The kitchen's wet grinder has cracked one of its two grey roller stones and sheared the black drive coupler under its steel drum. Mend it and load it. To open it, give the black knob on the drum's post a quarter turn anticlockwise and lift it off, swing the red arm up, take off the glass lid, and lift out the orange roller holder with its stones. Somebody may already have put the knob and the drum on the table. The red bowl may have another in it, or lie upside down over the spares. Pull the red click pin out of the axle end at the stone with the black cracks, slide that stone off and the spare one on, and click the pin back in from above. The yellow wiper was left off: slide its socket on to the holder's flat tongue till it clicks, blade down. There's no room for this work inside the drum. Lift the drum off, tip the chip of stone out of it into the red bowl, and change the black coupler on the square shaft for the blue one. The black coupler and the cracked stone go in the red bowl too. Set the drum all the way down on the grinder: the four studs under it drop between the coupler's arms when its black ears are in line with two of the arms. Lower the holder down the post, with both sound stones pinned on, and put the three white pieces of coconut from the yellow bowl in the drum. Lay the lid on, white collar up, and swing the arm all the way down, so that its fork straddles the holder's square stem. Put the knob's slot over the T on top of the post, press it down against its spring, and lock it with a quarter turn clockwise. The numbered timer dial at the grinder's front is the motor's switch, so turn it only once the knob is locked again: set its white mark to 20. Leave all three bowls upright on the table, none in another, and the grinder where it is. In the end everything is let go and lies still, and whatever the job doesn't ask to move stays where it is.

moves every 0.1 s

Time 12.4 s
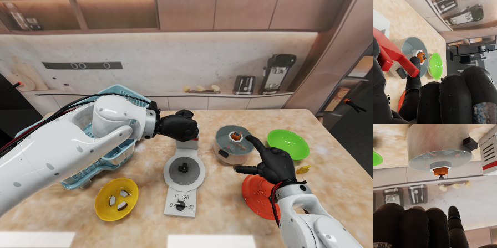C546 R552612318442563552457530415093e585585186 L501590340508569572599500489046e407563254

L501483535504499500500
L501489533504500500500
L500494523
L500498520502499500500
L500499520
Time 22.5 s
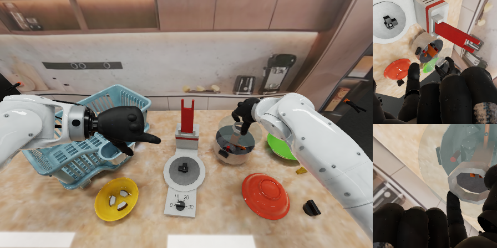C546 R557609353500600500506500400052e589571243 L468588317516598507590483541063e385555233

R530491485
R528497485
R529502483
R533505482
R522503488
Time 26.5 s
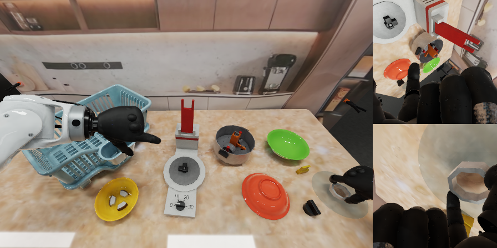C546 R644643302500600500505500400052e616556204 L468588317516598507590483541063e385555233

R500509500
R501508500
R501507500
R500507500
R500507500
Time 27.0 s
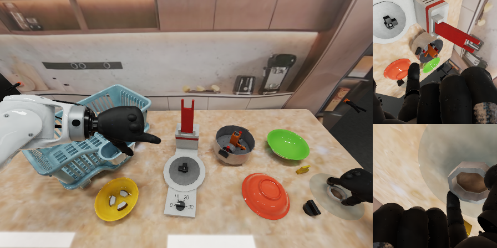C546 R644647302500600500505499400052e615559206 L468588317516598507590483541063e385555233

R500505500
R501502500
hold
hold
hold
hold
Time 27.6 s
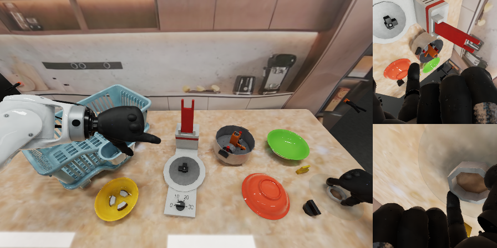C546 R644648302500600500505500400052e614560206 L468588317516598507590483541063e385555233

R500501500500500501524
R500501500500500501524
R500500500500500500514
hold
hold
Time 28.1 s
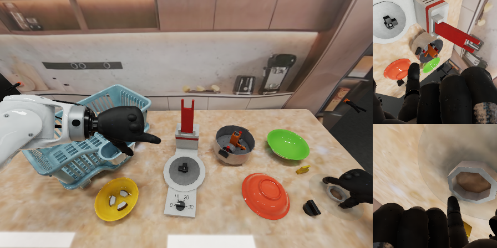C546 R644648302499600500505500400069e615559206 L468588317516598507590483541063e385555233

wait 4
R500483500
R500465500
R487460508501497496500
R473467513501494493500
R463480515501493493500
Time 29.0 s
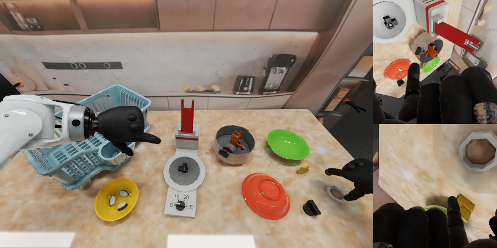C546 R638633305506600500509500400069e619551202 L468588317516598507590483541063e385555233

R464489516502493493500
R465494515502494494500
R466497515501494494500
R466498516501494494500
R469498515502496495500
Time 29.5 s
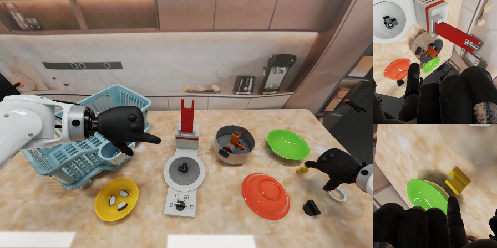C546 R623631313519598503518500402069e618552203 L468588317516598507590483541063e385555233

R477498511501497497500
R485504509501497499500
R490508509501498499500
R493511507500499499500
R494508507500499499500
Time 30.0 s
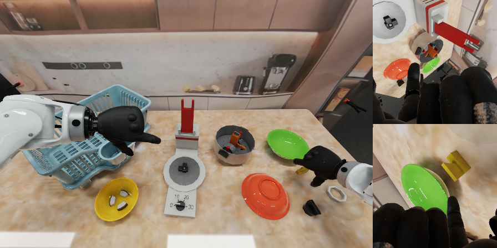C546 R617633317522597505522500402069e616557205 L468588317516598507590483541063e385555233

R495506506
R496506505500499499500
R497506504
R496506504500500499500
R496505505
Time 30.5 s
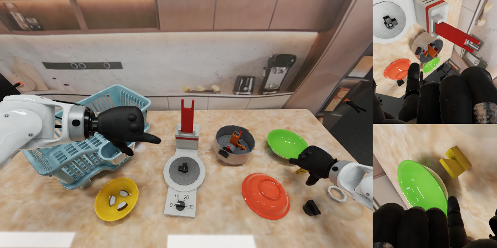C546 R615636319525597505523500403069e614560208 L468588317516598507590483541063e385555233

R497503503
R499501501
hold
hold
R499501500500499500461
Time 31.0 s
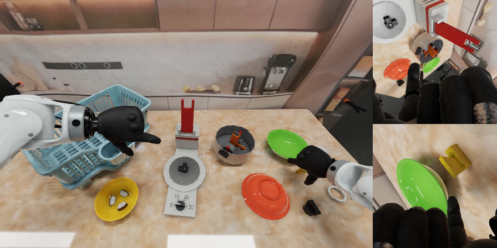C546 R615637320525597506523500403059e613561208 L468588317516598507590483541063e385555233

R499501500500499500461
R500500500500500500486
hold
hold
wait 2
R500503502
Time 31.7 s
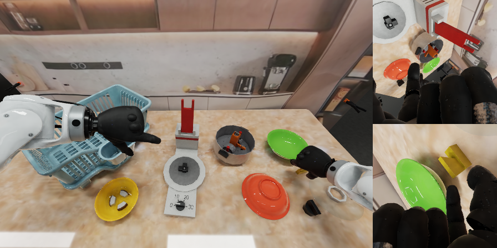C546 R615637320525597506524500403031e613561208 L468588317516598507590483541063e385555233

R501506503
R501507502
R502507502500501500500
R501507503
R501507503
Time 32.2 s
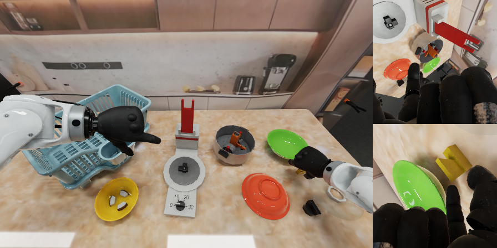C546 R615640321525597505523500403031e612563210 L468588317516598507590483541063e385555233

R502507503
R502507503500501499500
R502507503
R501507503
R502506503
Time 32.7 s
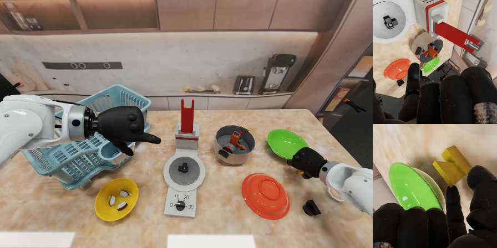C546 R616643323525597505522500402031e610566212 L468588317516598507590483541063e385555233

R502506502
R503506502
R503507502
R502507503
R502507503
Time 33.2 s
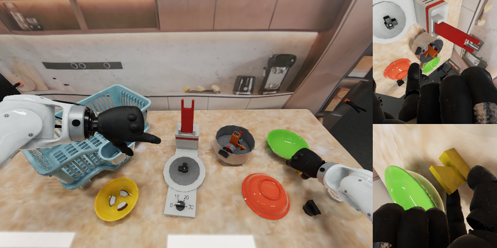C546 R617647324525597505522500402031e608567214 L468588317516598507590483541063e385555233

R502507502
R503507502
R503507502
R502504502
hold
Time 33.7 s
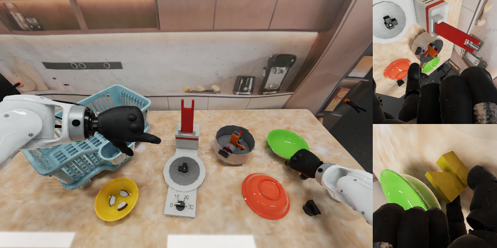C546 R618649325525597505522500402031e607569216 L468588317516598507590483541063e385555233

hold
hold
hold
R500500500500501500469
R500500500500501500469
R500500500500500500493
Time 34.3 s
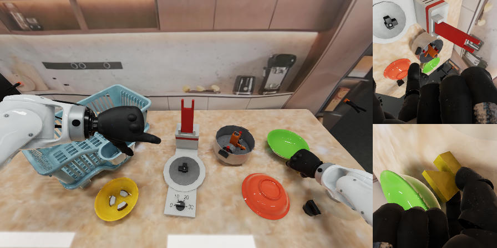C546 R618649325526597505521500402012e607568216 L468588317516598507590483541063e385555233

R499500500500500500492
R500500500500500500492
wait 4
R496487495
R492475490
R491467489
R490468489
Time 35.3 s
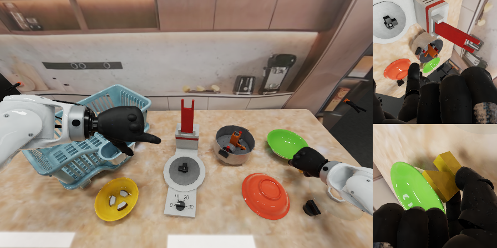C546 R615640321525597505521499402012e611564210 L468588317516598507590483541063e385555233

R482474487500501500492
R475480485500504500492
R470483484500504500492
R469488485500505500492
R467494486499506500492
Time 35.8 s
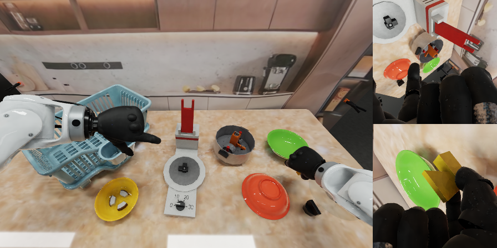C546 R604632315526596502513499401012e614561204 L468588317516598507590483541063e385555233

R463497486499506501492
R475498491500503501492
R475499491500503500492
R471499489499507499492
R460499488499507501492
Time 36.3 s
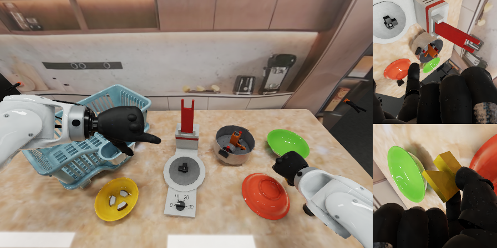C546 R588631308527596497500497400012e609567203 L468588317516598507590483541063e385555233

R474498494500503501492
R474500496500503501492
R470501496499507500492
R459502496499507501492
R473500499500504501492
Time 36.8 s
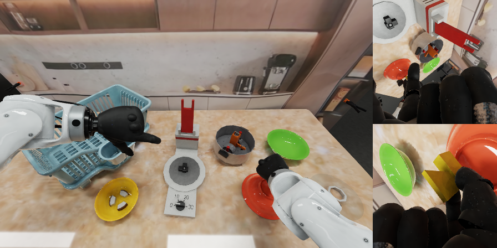C546 R574631306526596493490496401012e600577206 L468588317516598507590483541063e385555233

R474502502499504501492
R470504504499506500492
R461506504499507501492
R476504503499504500492
R476505506499504500492
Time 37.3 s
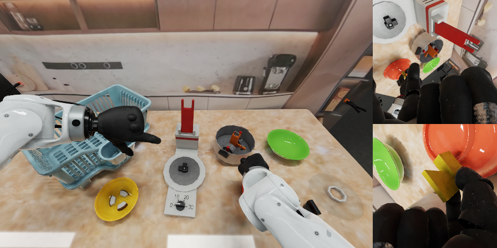C546 R560633307525596490480494402012e589585212 L468588317516598507590483541063e385555233

R473508509499506499492
R463510511499506501492
R479506507500504500492
R479506508499504500492
R474509511499506499492
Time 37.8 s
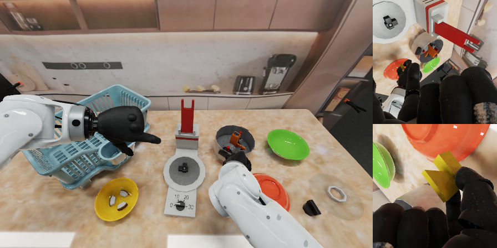C546 R547637312524596486470494405012e575589221 L468588317516598507590483541063e385555233

R465509514499507500492
R479507508499504500492
R483509507499503500492
R484513507499504499492
R482512507499503500492
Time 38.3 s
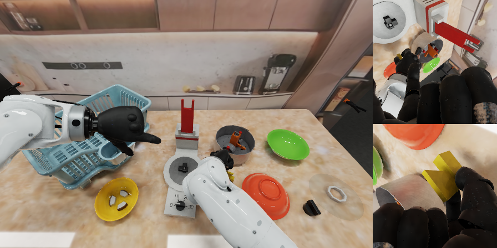C546 R535641316522596483463492408012e561590228 L468588317516598507590483541063e385555233

R487510506499503499492
R493506504e484501501
R497507501e490502497
R500511499
R501511499
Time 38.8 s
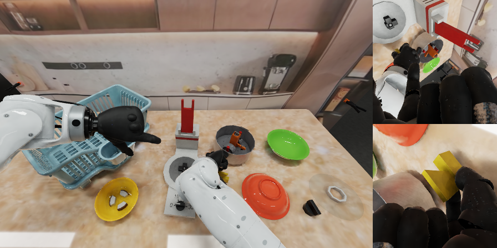C546 R532645318523596482461492408012e556590229 L468588317516598507590483541063e385555233

R500509500
R500508500
R499508500
R499508500
R500505500
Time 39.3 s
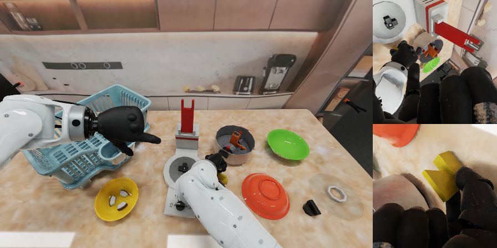C546 R532649318523596482461492408012e554590229 L468588317516598507590483541063e385555233

hold
hold
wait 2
R500500500500501500540 L502500497494497497500
R500500500500501500540 L504501495487493495500
R500500500500500500525 L504502495484493494500
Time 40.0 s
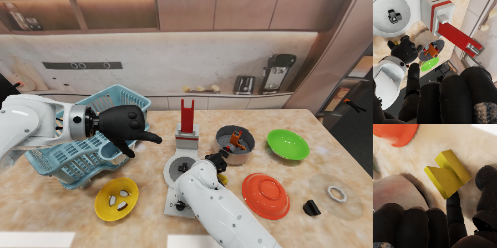C546 R532649318522596482460492409043e554590230 L470588316521598495586484548063e385556233

R500501499500500500506 L504502495484493494500
R500489499 L503502496484492495500e499495504
R501476499 L503501496485493494500e499493505
R501469500 L501503496485493495500
R501468501 L502503496484492495500
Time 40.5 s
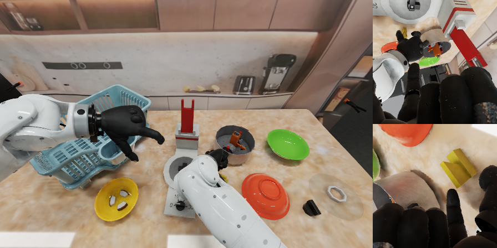C546 R531640317522596481460491409047e557590229 L472588313535589470577491563063e386555235

R507471500502493499500 L503502496484492494500
R514473500503486498500 L504502496484493494500
R518485496503484497500e529503479 L503503495484493494500
R517492495503483497500e530502477 L504502495484493494500
R519497493502483497500 L503503495484493495500
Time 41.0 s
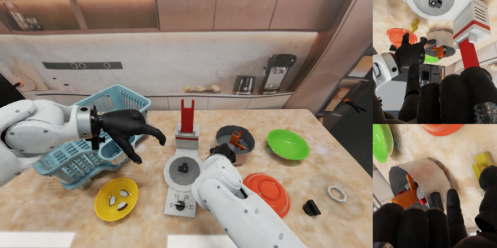C546 R538631317530595492486497401047e569590223 L474589310549572451567504574063e386556235

R520497495503483497500 L504503495484493495500
R519497495503483497500 L504503495484493494500
R520498494503483496500 L504503495484493494500
R520497494503482496500 L503504495484492494500
R519497494502482496500 L504503494484492494500
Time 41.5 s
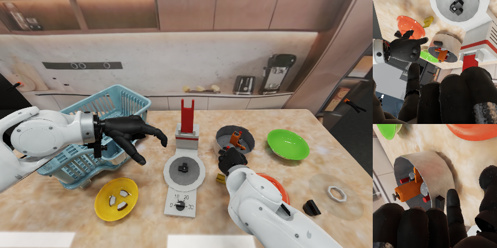C546 R547630315535593508519502402047e589584214 L476589308564549441558519579063e387557235

R520496495502483496500 L503504494484493495500
R520497495503483496500 L503504494484493495500
R520497495503483496500 L503504494484493494500
R520497494502483496500 L503504494483493494500
R520495495502483496500 L502504494483493494500
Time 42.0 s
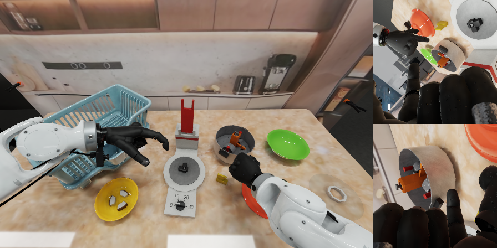C546 R556628313535590525550505413047e606571209 L478590305576522439551537578063e387558233

R520495495502483496500 L503503494484493494500
R520495496503482496500 L503503494484493495500
R520496496503482496500 L503503494484493495500
R522496496502483496500 L503502494484493494500
R522496496502484496500 L503502493484493494500
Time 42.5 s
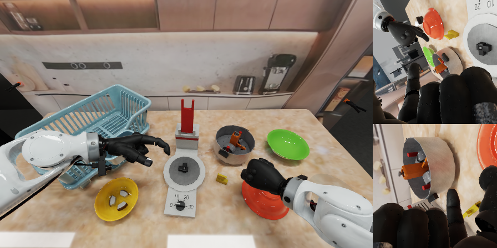C546 R563626310529588539574505433047e617556206 L480591302584498446546553571063e386560231

R523495496503484495500 L503502494484492494500
R522496496503483495500 L504502494484493494500
R522496497502483496500 L504502494484493494500
R522497497502483496500 L504502494484493494500
R522504498503484495500 L503502493484493494500
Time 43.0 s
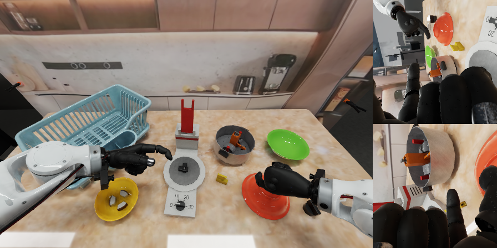C546 R573623308519583552593502463047e621544207 L483591299589472464545569557063e386561226

R520511498503486496500 L503502494485493495500
R513510498501492498500 L502501496491496497500
R506504500 L502500496491496496500
L503501496486493495500
L504503493484493495500
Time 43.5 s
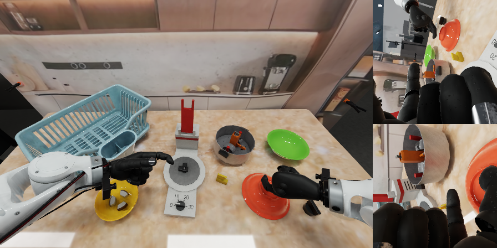C546 R577626308515582556596500473047e621544207 L484592297589458483545577545063e385562223

L504502493484493494500e501507487
L503501494484493494500e501507486
L505500493484493493500
L505500493484493494500
L505501493484493494500
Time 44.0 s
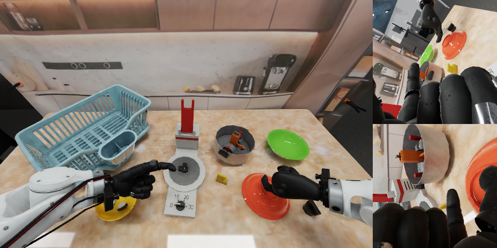C546 R577626308515582555596500473047e621544207 L486593294585447507549582528063e385565217

L505501493485493494500
L505502493485493494500
L504500495491496496500
L502499498
hold
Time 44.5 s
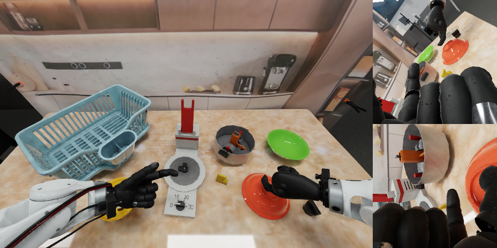C546 R577626308515582555596500473047e621544207 L488593292579444525553583517063e385566213

hold
hold
R500500500500500500534
R500500500500500500534
R500501500500500500515
hold
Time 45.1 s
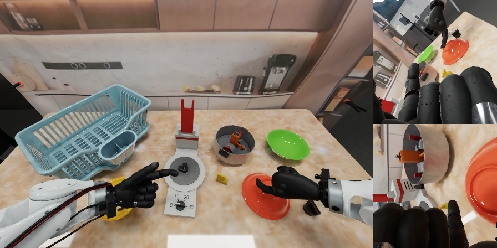C546 R577626308515582556596500473080e621545207 L488593292579444525553583517063e385566213

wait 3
R500506500
R500512501
R500513500
R501509501
R501507501
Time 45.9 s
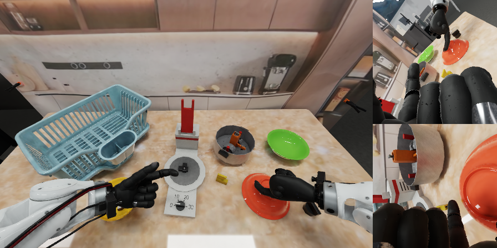C546 R577631308515582556596500473080e620548208 L488593292579444525553583517063e385566213

R500507500
R500508500
R500508500
R501508500
R501506499
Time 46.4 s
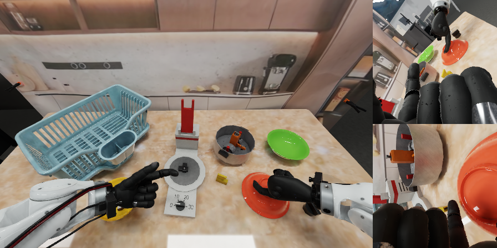C546 R577633309515581557596501473080e619551208 L488593292579444525553583517063e385566213

R501506497
R501506496
R501506496
R501506496
R501506496
R501506496
R501506496
R501506496498500499469
R501506496498500499469
R501506496499500499474
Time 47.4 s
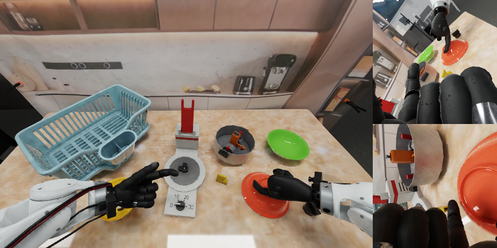C546 R577633309515581557596501474079e619551208 L488593292579444525553583517063e385566213

R501506496499500499474
R502506496498501500474
R502506496
R502506496
R502506496
R502506496
R502506496
R502506496
R502506496
R502506496
R502506496
R502506496
R502506496
R502506496
R502506496
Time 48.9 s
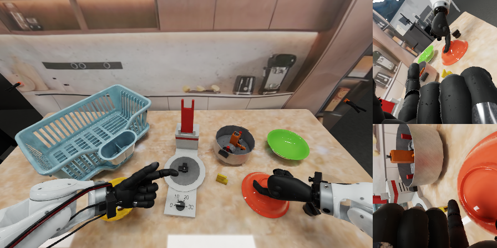C546 R577633309515581557596501473078e619551208 L488593292579444525553583517063e385566213

R502502497499500499508
R502498498498500498500
R502501498
R502503500
R502503500
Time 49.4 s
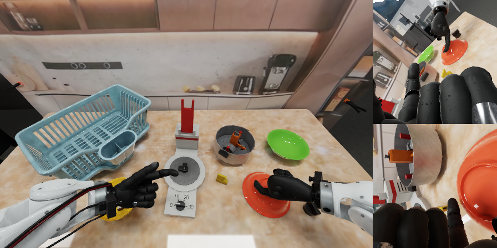C546 R577633309516582555596500474074e619550208 L488593292579444525553583517063e385566213

R501503499
R501503498
R501503498
R501503498
R501503498
R501503498
R501503498
R501503498500500500467
R501503498500500500467
R501504498499501499470
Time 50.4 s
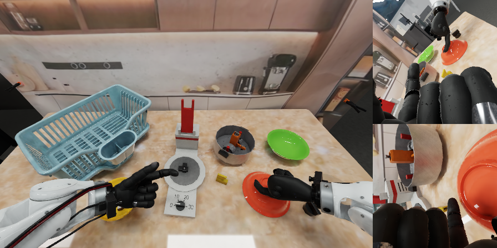C546 R577633309515581556596500474074e619551208 L488593292579444525553583517063e385566213

R501503498499501499470
R501503498499500500470
R501503498
R501503498
R501503498
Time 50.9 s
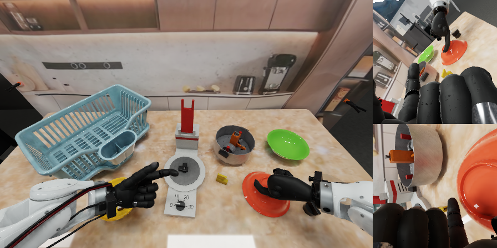C546 R577633309515581556596500473073e619551209 L488593292579444525553583517063e385566213

R501503498
R501503498
R501503498
R501503498
R501503498
R501504498499500497490
R501504498498500494490
R501504498498501495490
R502504497
R502504497
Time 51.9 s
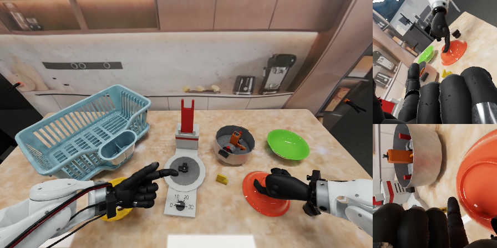C546 R576633309519581555596495473072e619550209 L488593292579444525553583517063e385566213

R502504497
R502504497
R502504497
R502504497
R502504497
R502502497
R501501498
R501500498
R501498498
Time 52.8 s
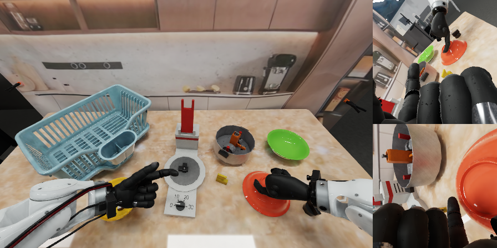C546 R577633309520581555596495473071e619550209 L488593292579444525553583517063e385566213

R501497498
R501496499
R500495500
R500494500
R501495501
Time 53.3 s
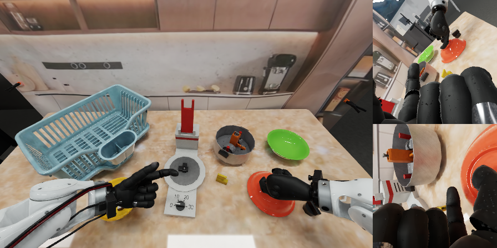C546 R577631308520582554596494473038e620548208 L488593292579444525553583517063e386566214

R501497501
R500498501
R500500500
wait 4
R503496501498503503500 L513507501499501505500
R507493501495506505500 L526514502497501510500
R510491501495507506500 L533514501497501511500
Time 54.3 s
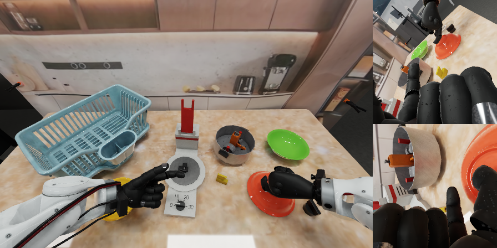C546 R578630308519585549595498467038e620547208 L494597293584453527545588514063e389570216

R507494501497504504500 L523508500499501507500
R507498500496504504500 L523508500499501507500
R508499500495507506500 L528515502497500510500
R510499501495508506500 L533514501497501510500
R508500500496505504500 L522509501498501507500
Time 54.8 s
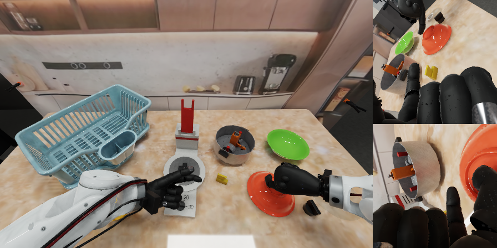C546 R581629308515590540591504458038e620546208 L508603294591468527530595510063e399578223

R508500501497505504500 L522510501498500508500
R509501501495506506500 L527516502497500511500
R510502500494507506500 L534515501497501510500e528509525
R507500501497505504500 L521510502498501507500e514500523
R506500502497505505500 L521511501498501508500
